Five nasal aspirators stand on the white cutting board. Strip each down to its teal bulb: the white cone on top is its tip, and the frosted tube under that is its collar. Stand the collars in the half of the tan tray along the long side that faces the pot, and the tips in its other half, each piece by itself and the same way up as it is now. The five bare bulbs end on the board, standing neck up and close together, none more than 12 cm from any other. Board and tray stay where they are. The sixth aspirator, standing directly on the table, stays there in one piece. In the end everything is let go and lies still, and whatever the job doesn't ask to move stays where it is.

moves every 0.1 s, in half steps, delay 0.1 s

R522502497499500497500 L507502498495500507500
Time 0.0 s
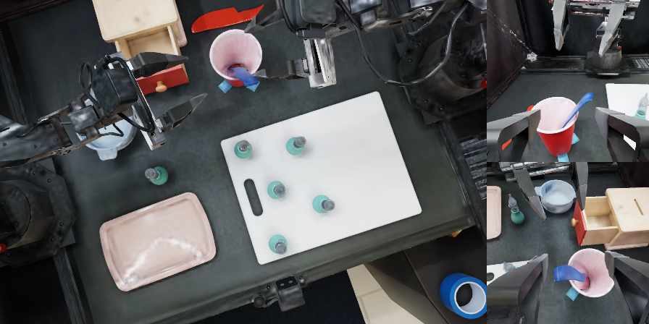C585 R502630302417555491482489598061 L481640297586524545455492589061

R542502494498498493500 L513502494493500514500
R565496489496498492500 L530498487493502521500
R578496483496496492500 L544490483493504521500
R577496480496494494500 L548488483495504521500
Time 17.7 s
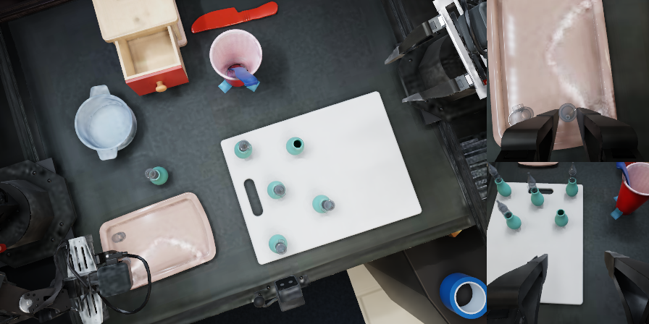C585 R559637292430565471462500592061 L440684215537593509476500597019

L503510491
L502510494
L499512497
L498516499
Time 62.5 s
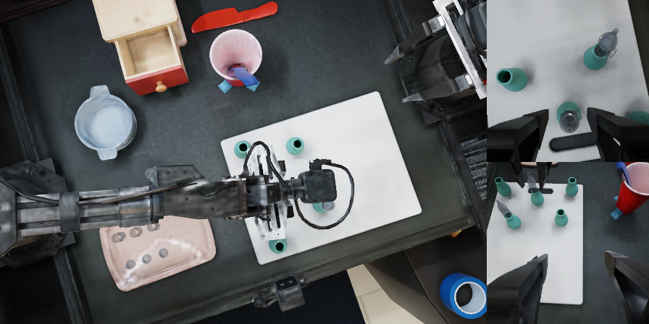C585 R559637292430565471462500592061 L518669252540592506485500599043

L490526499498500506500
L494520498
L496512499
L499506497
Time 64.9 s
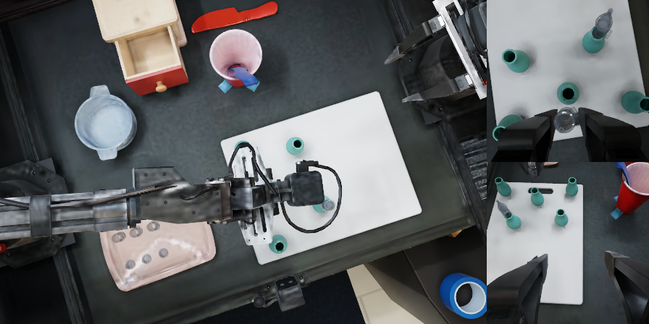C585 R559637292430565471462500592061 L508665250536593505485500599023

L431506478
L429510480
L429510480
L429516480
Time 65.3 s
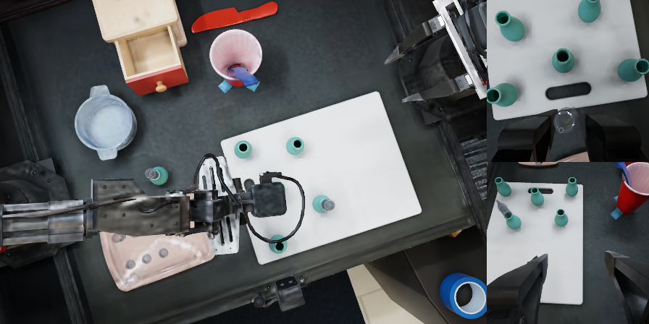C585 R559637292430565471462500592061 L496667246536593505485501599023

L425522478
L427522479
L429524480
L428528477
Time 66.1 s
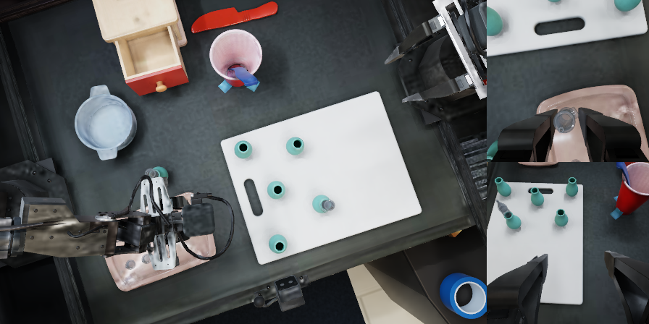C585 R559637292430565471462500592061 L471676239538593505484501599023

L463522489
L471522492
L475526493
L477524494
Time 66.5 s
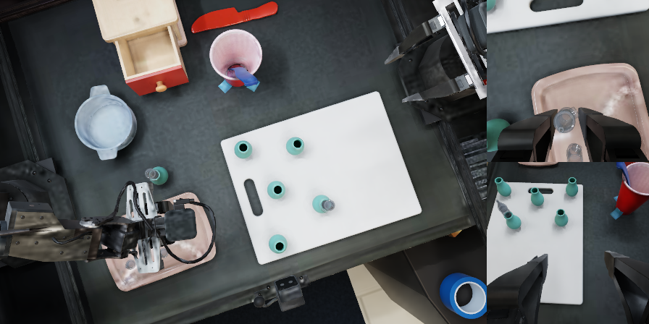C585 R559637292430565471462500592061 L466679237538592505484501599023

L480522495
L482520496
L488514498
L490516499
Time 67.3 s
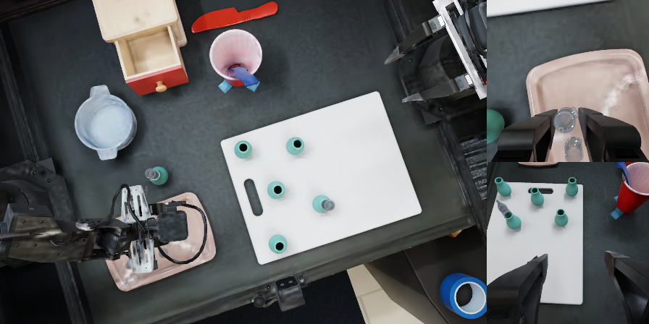C585 R559637292430565471462500592061 L463684236539592505485501599023

L492514499
L494512500
L494512500
L494512500
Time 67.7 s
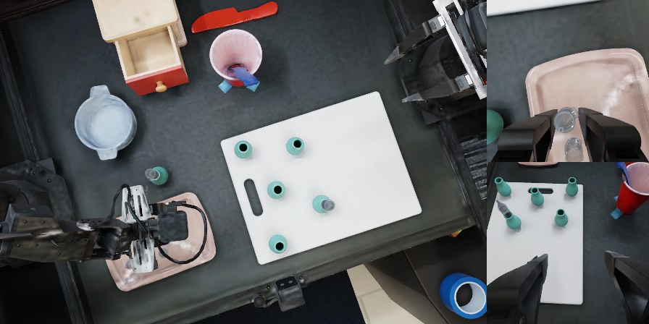C585 R559637292430565471462500592061 L463684236538592505485501599023

L494508498
L496504499
hold
hold
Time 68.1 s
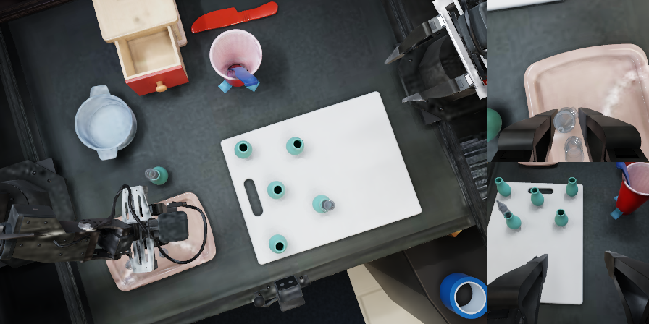C585 R559637292430565471462500592061 L462685236537593505485500599023

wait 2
L500498500500498500514
L499498502500498500513
L497478501500500500509
L496460501
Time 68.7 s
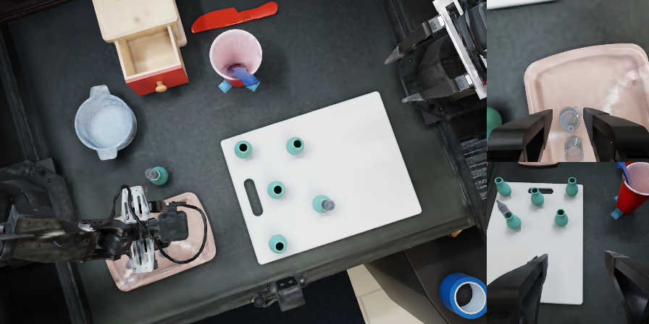C585 R559637292430565471462500592061 L461685236537593506484500599035

L501464498
L507476498
L507488498
L509490499
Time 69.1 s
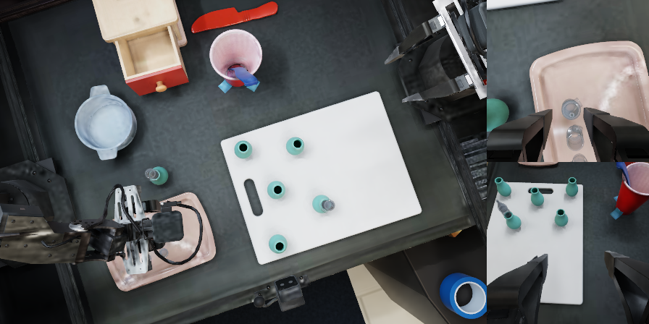C585 R559637292430565471462500592061 L460682236536593506484500599035

L510490497
L510490497
L507492498
L504496499
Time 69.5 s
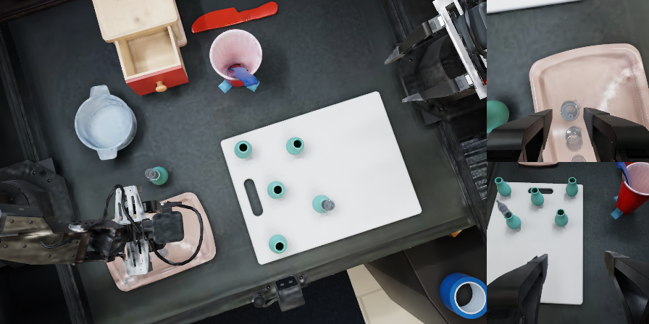C585 R559637292430565471462500592061 L461681236537593506484500599035

hold
hold
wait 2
L502498501500500500476
L500500500500500500476
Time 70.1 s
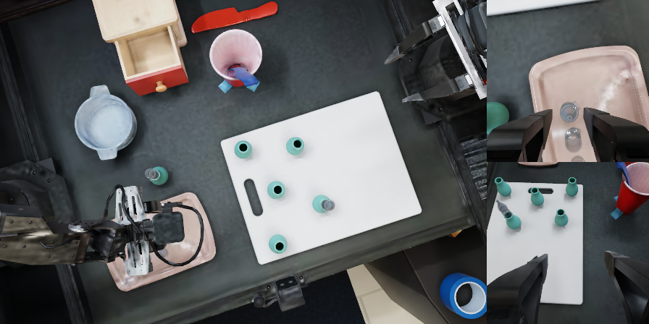C585 R559637292430565471462500592061 L461680236537593505485500599025

L500500500500500500487
L500500500500500500493
L500502500500500500493
L499500502500500500493
L498492499
L498484499
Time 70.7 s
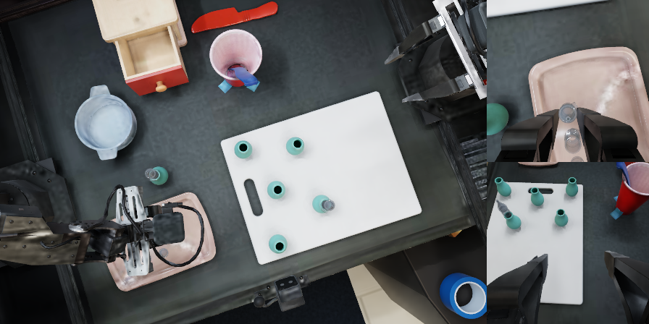C585 R559637292430565471462500592061 L461680236537593505485501599019

L500472500
L500468500
L508478484
L511492468
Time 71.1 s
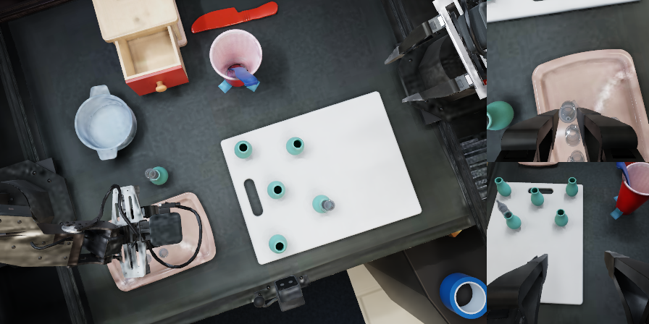C585 R559637292430565471462500592061 L461675236537593505484501599019

L517516451
L516534446
L516536453
L512524470
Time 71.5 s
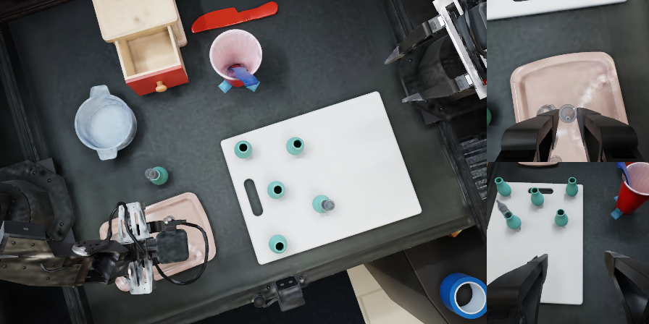C585 R559637292430565471462500592061 L464679227537593505484501599019

L509522480
L510524484
L507526486
L505522485
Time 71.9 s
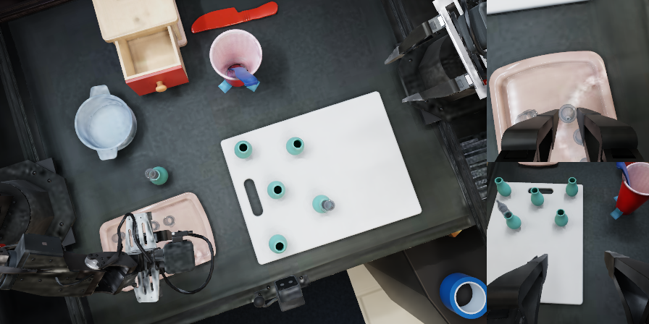C585 R559637292430565471462500592061 L465683224537593505484501599019

L505518487
L503514492
L501514496
L501514498
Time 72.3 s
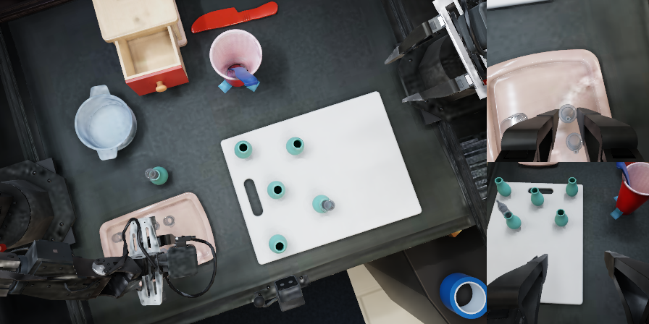C585 R559637292430565471462500592061 L466686222538593505485501599019

L500518500
L498516499
L496512501
L494508500
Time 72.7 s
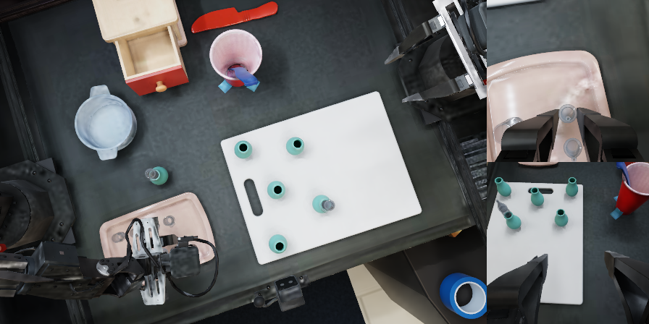C585 R559637292430565471462500592061 L467687222538592505485501599019

L493506502
L493506502
L493506502
L495504502
L495504502
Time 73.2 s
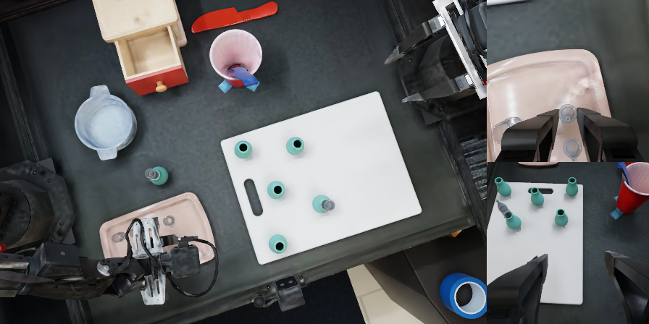C585 R559637292430565471462500592061 L467688222538592505485501599019

L497502501
hold
hold
hold
L500498500500500500525
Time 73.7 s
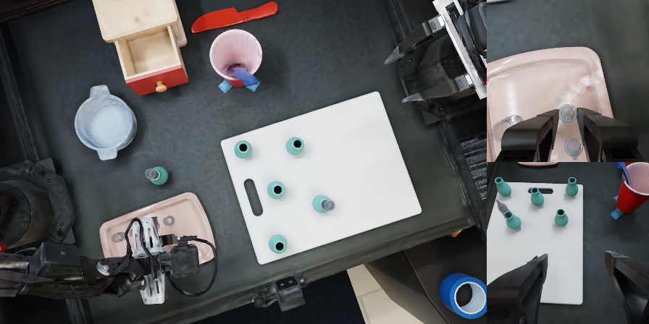C585 R559637292430565471462500592061 L466688222537593505485500599019

L500496500500500500525
L500480500500500500516
L501464498
L525450507
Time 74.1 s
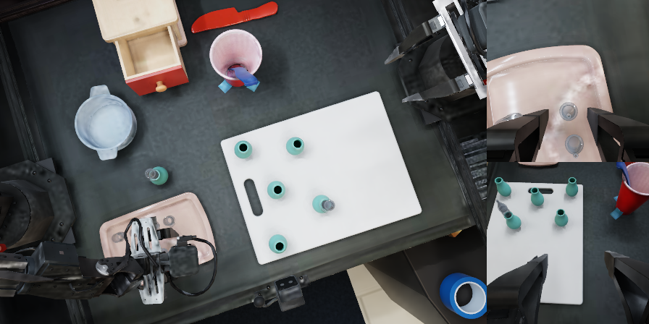C585 R559637292430565471462500592061 L465687222536593506484500599043

L554442510
L573444517
L581448524
L581456524
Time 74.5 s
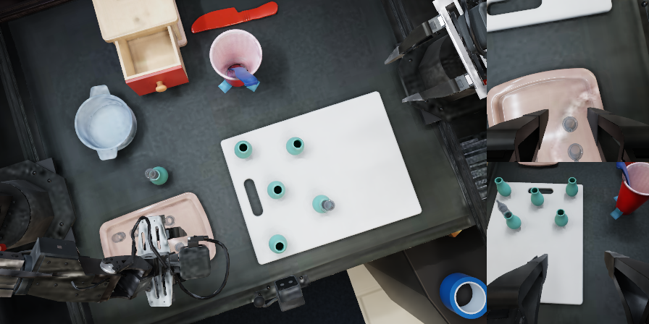C585 R559637292430565471462500592061 L474679224536593505486500599043

L581458524
L583458523
L584458525
L584458527
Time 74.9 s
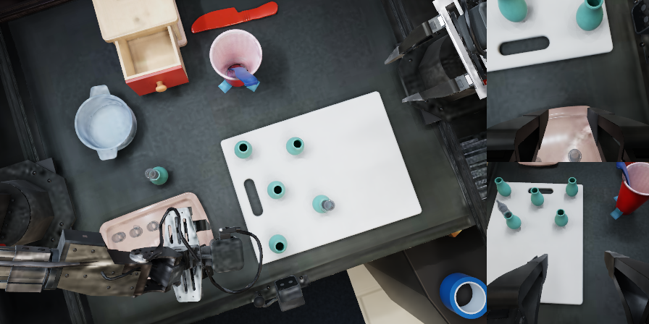C585 R559637292430565471462500592061 L487673228536593505486500599043

L586458528
L586458526
L586458526
L586456528
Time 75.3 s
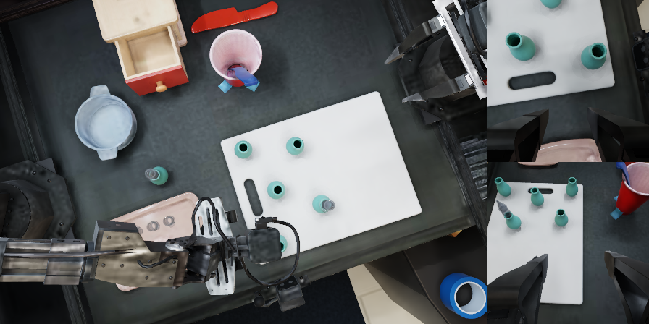C585 R559637292430565471462500592061 L500669232535593505485500599043

L588454528
L586456528
L588456528
L587456530
